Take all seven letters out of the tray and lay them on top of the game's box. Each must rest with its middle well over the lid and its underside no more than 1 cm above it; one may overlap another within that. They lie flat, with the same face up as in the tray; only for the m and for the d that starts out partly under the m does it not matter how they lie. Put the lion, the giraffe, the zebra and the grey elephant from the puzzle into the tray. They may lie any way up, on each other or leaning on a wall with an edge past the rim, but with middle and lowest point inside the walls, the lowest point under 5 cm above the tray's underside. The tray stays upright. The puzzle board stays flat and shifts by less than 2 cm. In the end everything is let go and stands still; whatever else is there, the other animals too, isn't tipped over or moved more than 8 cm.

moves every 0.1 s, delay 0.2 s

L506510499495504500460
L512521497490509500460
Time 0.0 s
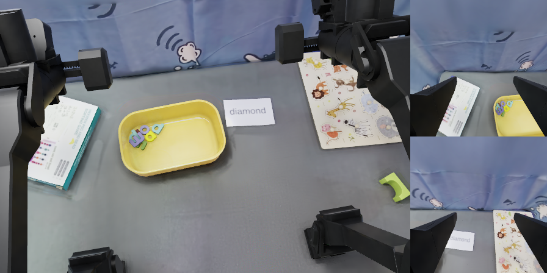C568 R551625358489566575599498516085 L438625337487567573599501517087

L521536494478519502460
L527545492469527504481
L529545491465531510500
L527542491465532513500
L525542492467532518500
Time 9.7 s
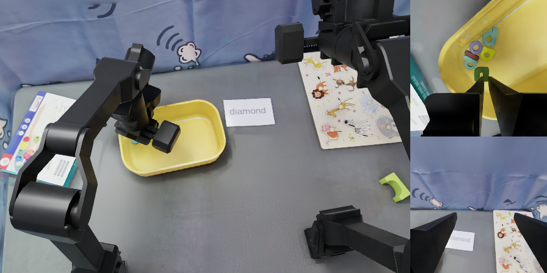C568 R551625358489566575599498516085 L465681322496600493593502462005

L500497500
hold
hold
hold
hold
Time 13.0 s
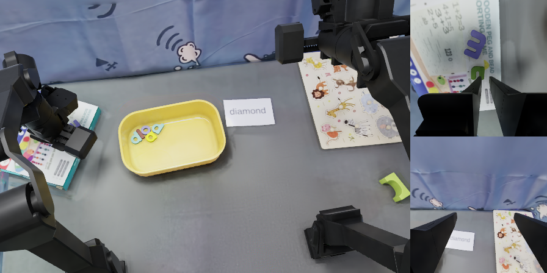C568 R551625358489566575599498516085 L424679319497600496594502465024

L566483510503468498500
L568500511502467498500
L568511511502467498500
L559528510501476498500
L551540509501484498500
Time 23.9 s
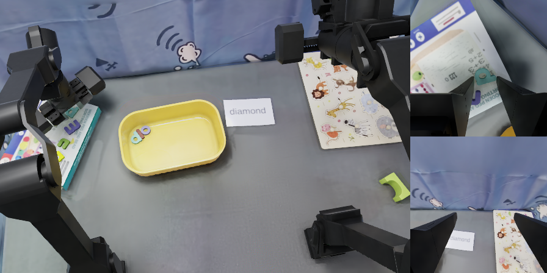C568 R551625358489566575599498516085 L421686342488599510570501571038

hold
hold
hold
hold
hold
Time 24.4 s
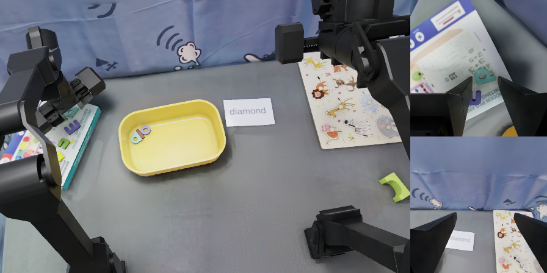C568 R551625358489566575599498516085 L421686342488599511570501571039

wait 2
L503492499
L505483497
L520471493498502499467
L534462489497503497467
L550469484496505495482
L558480481495506495500
L562499480494507495505
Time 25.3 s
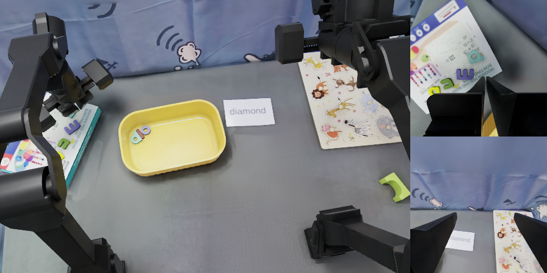C568 R551625358489566575599498516085 L431674339491599508572501569002

L561512480494506495505
L551529484495504496505
L543539488497503497505
L525535493499501499505
L512526496499500500505
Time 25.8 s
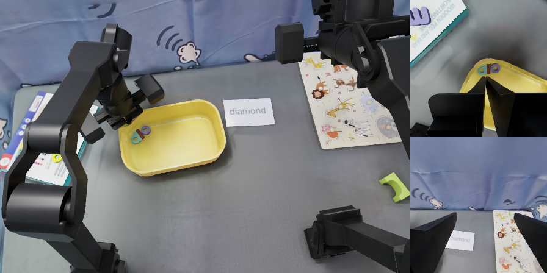C568 R551625358489566575599498516085 L462680330499600499579501561001

L502511501500500500505
L501504500500500500505
L500500500500500500505
L500500501500500500505
L500501500500500500505
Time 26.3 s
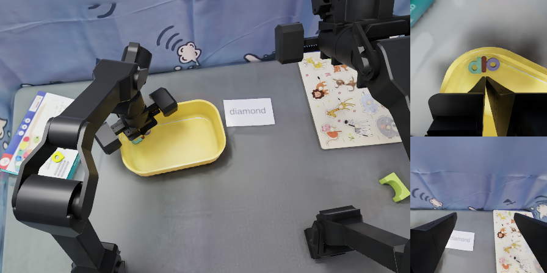C568 R551625358489566575599498516085 L465686329499600499579501562001

L499500500500500500505
L500506501500499500505
L501512500500499500505
L500514500500499500505
L500514501500499500505
L500511501500500500505
L500508500500500500505
L500504499500500500505
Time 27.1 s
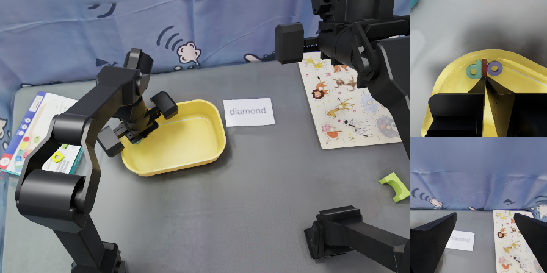C568 R551625358489566575599498516085 L465692329500600499578501563001

L501502498500500500505
L503502495499500500505
L507502491499500500505
L507502490499500500505
L507503489499500500505
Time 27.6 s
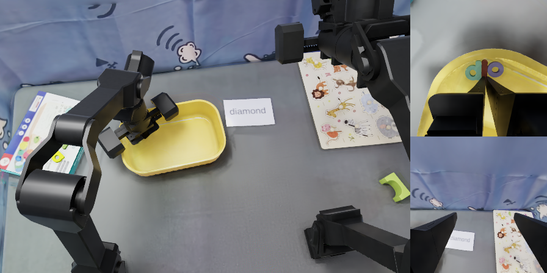C568 R551625358489566575599498516085 L465692329499600500578501563001

L504499493499500500505
L502496496499500500505
L498494500499500500514
L496493503500500500514
L497495504
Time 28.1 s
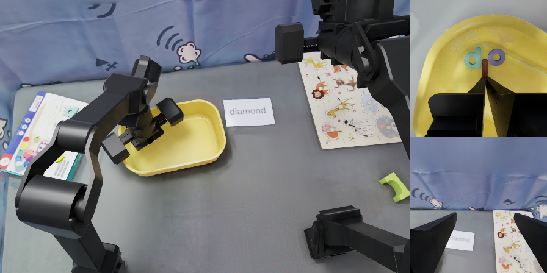C568 R551625358489566575599498516085 L468692325499600499578502563006

L499499501
hold
hold
hold
hold
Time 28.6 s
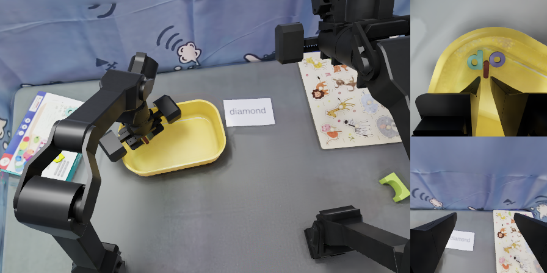C568 R551625358489566575599498516085 L467690326499600498578502563015

L499505502
L500509504
L500511503
L500509502
L500505500500501500495
L500502500500501500495
hold
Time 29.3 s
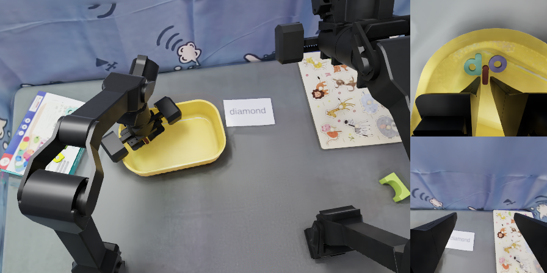C568 R551625358489566575599498516085 L467694327499600499578501563011

hold
L500493498499500500495
L500484499500500500495
L500469500501500500495
L500458500501500500495
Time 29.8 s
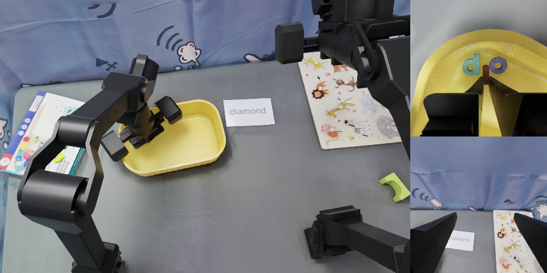C568 R551625358489566575599498516085 L467691327500600498578501562006

L500463500500500500495
L500474499499500500506
L500488499
L500495500
hold
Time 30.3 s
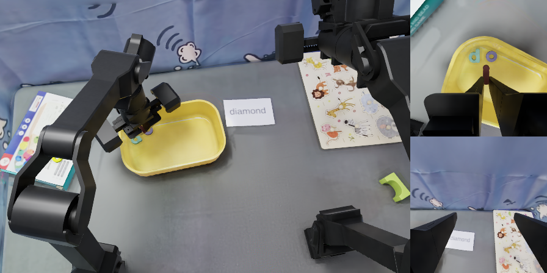C568 R551625358489566575599498516085 L467677327499600498578501562006

hold
L491499496
L483499493
L464499484500500501500
L449498477
L439500473501500501500
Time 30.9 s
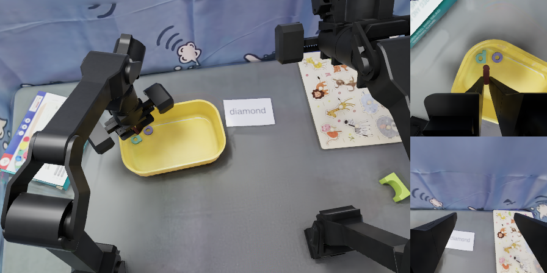C568 R551625358489566575599498516085 L462676325500600498578501562006

L437502472501500502500
L437508472
L438511472
L447517476500500501500
L456522481
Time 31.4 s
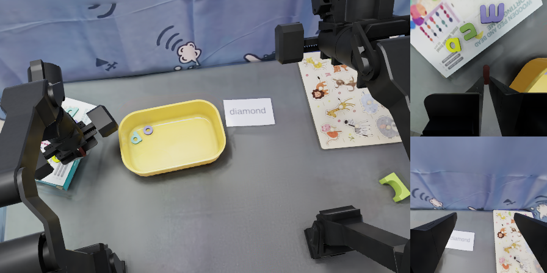C568 R551625358489566575599498516085 L432678311499600499578501563006

L476520489
L488514495
L497507499500501500514
L499502500500501501508
hold
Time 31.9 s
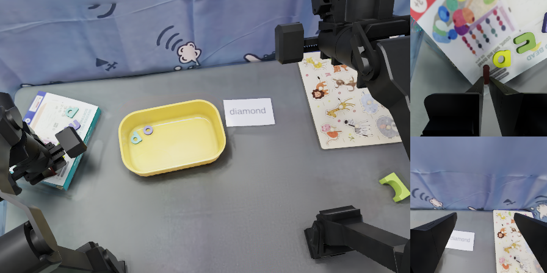C568 R551625358489566575599498516085 L417686304498600500578502563008

hold
hold
hold
hold
hold
